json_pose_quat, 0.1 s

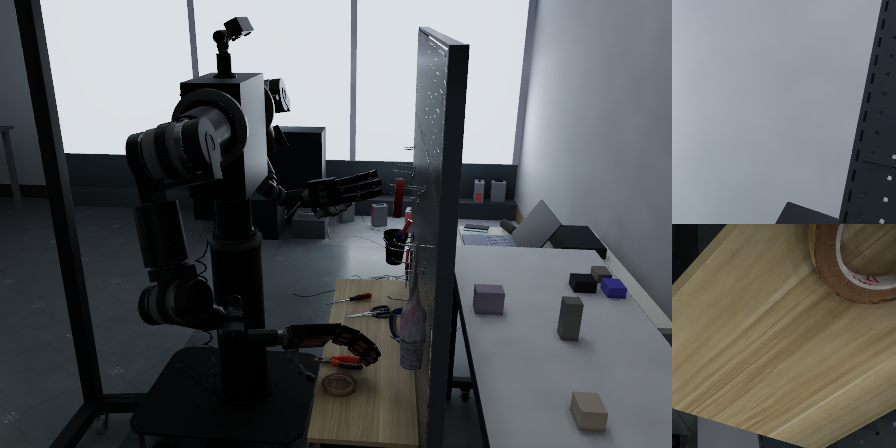R 336 -289 45, 27 41 -87, 94 -30 16, 117, tips -37 84 167, 69 210 227, 66 238 202, 64 257 170. L 356 486 368, 79 1 -62, -62 -3 -79, 122, tips -34 -91 164, 69 -223 214, 65 -250 189, 61 -267 155. Camera 528 -1774 1075, -10 93 -34, 99 11 0
{"right": {"position": [0.336, -0.289, 0.045], "rotation": [0.081, -0.768, -0.588, -0.241], "gripper": 0.117, "thumb": [-0.037, 0.084, 0.167], "index": [0.069, 0.210, 0.227], "middle": [0.066, 0.238, 0.202], "ring": [0.064, 0.257, 0.170]}, "left": {"position": [0.356, 0.486, 0.368], "rotation": [0.307, -0.647, 0.625, -0.311], "gripper": 0.122, "thumb": [-0.034, -0.091, 0.164], "index": [0.069, -0.223, 0.214], "middle": [0.065, -0.250, 0.189], "ring": [0.061, -0.267, 0.155]}}

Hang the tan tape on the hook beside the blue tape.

{"right": {"position": [0.338, -0.294, 0.036], "rotation": [0.084, -0.769, -0.588, -0.238], "gripper": 0.108, "thumb": [-0.036, 0.085, 0.166], "index": [0.042, 0.202, 0.221], "middle": [0.040, 0.230, 0.197], "ring": [0.039, 0.249, 0.165]}}
